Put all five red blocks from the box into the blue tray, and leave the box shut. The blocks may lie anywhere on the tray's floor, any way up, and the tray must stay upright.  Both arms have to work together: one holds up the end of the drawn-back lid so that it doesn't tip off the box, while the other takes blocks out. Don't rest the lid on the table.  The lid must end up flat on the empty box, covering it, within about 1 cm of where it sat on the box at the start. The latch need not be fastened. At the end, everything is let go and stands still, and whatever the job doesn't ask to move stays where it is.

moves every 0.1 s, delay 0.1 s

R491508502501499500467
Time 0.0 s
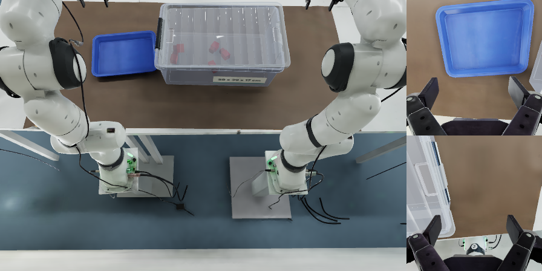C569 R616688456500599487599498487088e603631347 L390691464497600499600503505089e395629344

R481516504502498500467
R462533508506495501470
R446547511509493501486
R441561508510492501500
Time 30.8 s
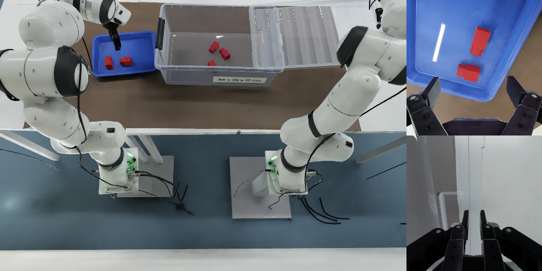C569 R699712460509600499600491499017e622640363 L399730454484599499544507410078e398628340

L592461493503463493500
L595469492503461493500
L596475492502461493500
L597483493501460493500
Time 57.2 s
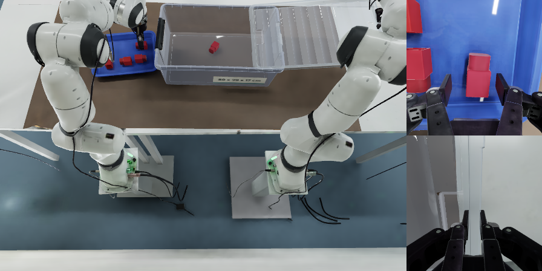C569 R699712460509600499600491499017e622640363 L419759479487599503487495599059e403641372

L529406493
L540406492500510498500
L549411492498519497500
L562431493496533496511
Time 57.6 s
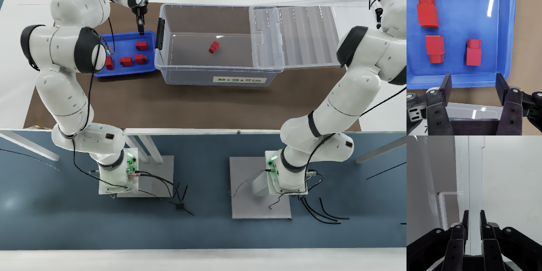C569 R699712460509600499600491499017e622640363 L425736480485599504489494599059e403637366

L571449494495542496511
L577473495494547495511
L579489496494550495500
L577504498494551495500
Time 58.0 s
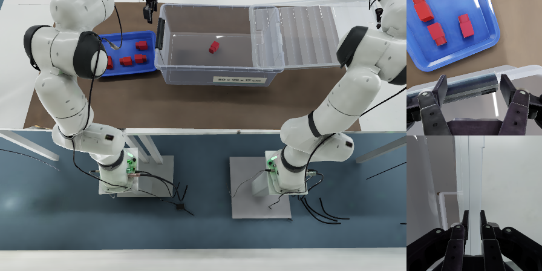C569 R699712460509600499600491499017e622640363 L445715478487599508531496595070e407636363

L575512499494551495500
L572517500494551496500
L571519502496551496500
L569522503497552496500
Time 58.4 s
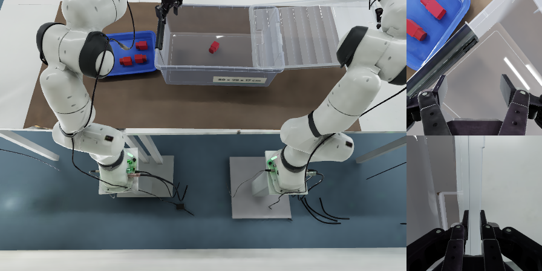C569 R699712460509600499600491499017e622640363 L462717476492599508569500572070e410639366

L568524504499552497500
L563526504500550497500
L559528504501548498500
L549525504502540499500
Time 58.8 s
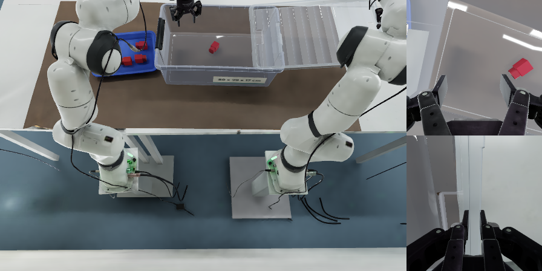C569 R699712460509600499600491499017e622640363 L481723476499600507596499529070e414643372

L540522504502533499500
L527513504502521499500
L517506504501513499500
L510501503501507500500
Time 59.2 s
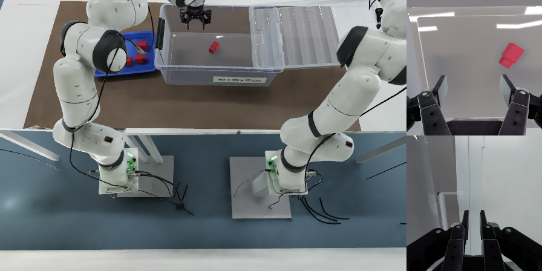C569 R699712460509600499600491499017e622640363 L493731476502600508600498494070e418648377

L507498503501505500500
L507499501501504500500
L507500500501504500500
L506501500
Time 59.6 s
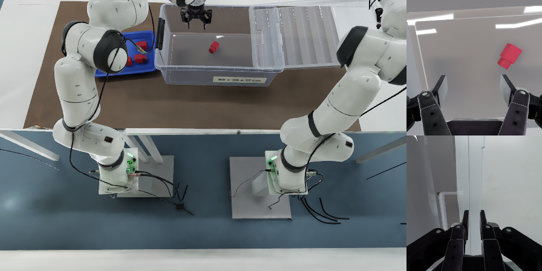C569 R699712460509600499600491498017e622640363 L493731477503600508600498491070e418648377

L504501500
L502501502
L499501503
L498500503
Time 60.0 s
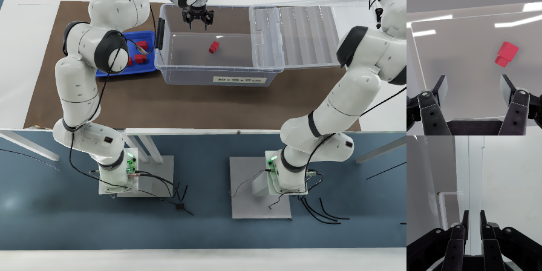C569 R699712460509600499600491498017e622640363 L495731476503600508599498488070e419649377

L499500502
hold
hold
hold
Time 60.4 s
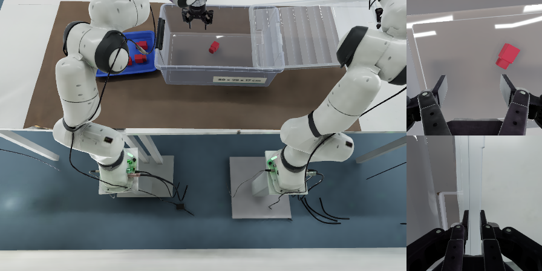C569 R699712460509600499600491498017e622640363 L495731477503600509599498488070e419649378

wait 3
L508507499500502500500
L517514499500504500500
L530524499501516500500
L539532500502527500500
L545541502502536500500
L548547502502540500500
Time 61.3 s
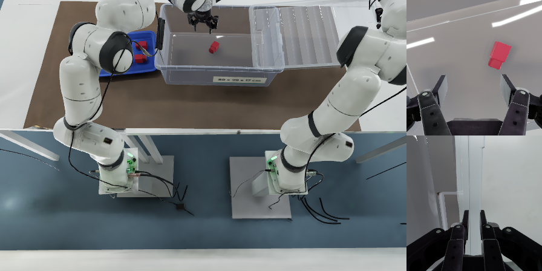C569 R699712460509600499600491498017e622640363 L502737476504599510596499471070e422652380

L540553505501529500500
L532557507500516499500
L520553508500507499500
L512548509
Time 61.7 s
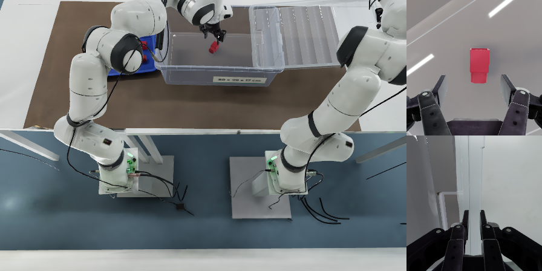C569 R699712460509600499600491498017e622640363 L513754476506599510584501446070e427661386

L506534508
L503522507
L502511506
L502504505
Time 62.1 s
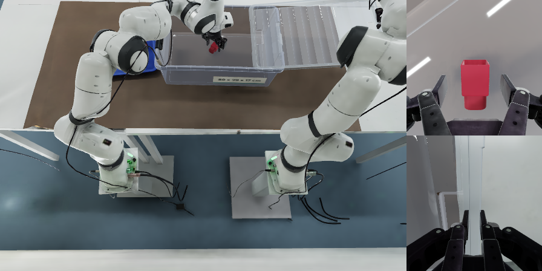C569 R699712460509600499600491498017e622640363 L516766477507599509583500444070e429667389

L501501504501500500460
L501500503500500500460
L501500503500500499460
L501500503500500499460
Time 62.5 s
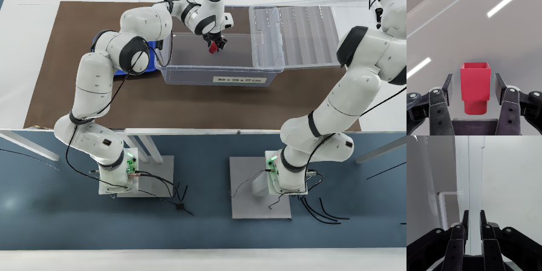C569 R699712460509600499600491498017e622640363 L516767478506599510583500444047e430668390

L500500502500500499461
L500500502500500499469
L500500502500500500469
L500500502500500500469
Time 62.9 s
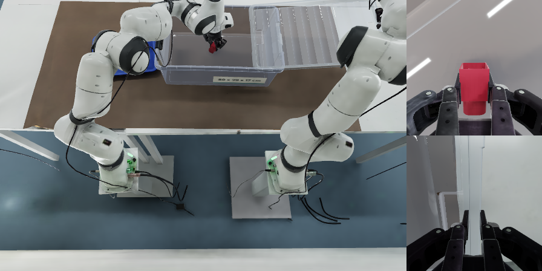C569 R699712460509600499600491498017e622640363 L516767478507599510583500444032e430669390

hold
hold
hold
hold
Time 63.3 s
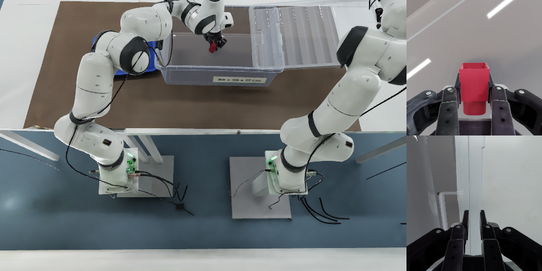C569 R699712460509600499600491498017e622640363 L516767479507599510583500444032e430669390

hold
L498488498
L498477496
L492454494500501500490
L485435489499503500490
L466420486498506501490
L450415484497509501490
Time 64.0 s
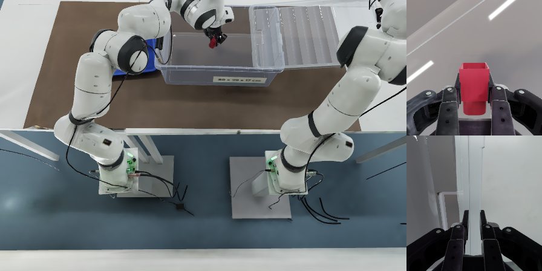C569 R699712460509600499600491498017e622640363 L516760480507599512582501443032e429667389

L435420481497511500490
L426428478496513500490
L419439475496514500490
L417446473496515500490
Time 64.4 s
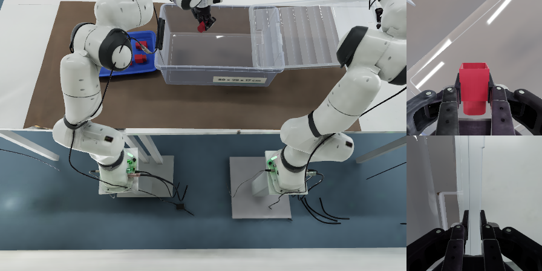C569 R699712460509600499600491498017e622640363 L499733483507599512574502433032e418653382

L414455472496516500490
L413461472496517500490
L410472472497518500490
L410480472497518499490
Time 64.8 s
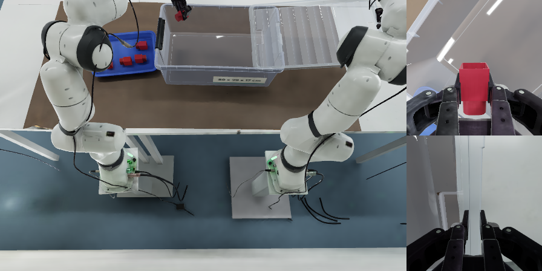C569 R699712460509600499600491498017e622640363 L473718483508599509561502421032e407642373

L409492472497518499490
L409501472497518499490
L410513473498517499490
L412521473498517498490
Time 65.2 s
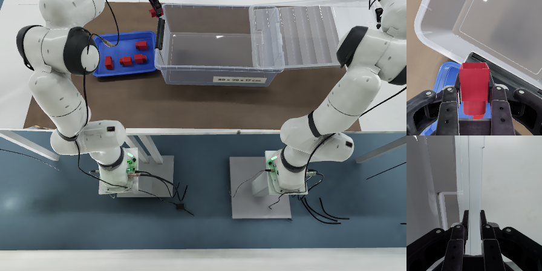C569 R699712460509600499600491498017e622640363 L444714482509599506543502410032e400636364

L417533475499516497490
L422541478500515497490
L430552479500513497490
L437560480500512497490
